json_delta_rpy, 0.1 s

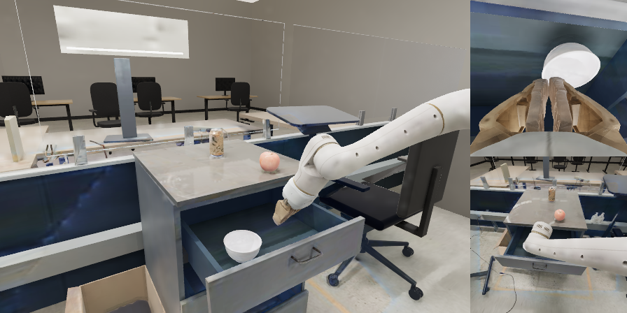R 538 71 -74, 46 13 -88, -6 99 12, 0. Camera 51 634 350, 75 -60 -28, -62 -78 1

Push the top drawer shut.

{"arm": {"position": {"x": -5.1, "y": 2.0, "z": 0.0}, "rotation": {"roll": 0.0, "pitch": -0.7, "yaw": -0.5}}}
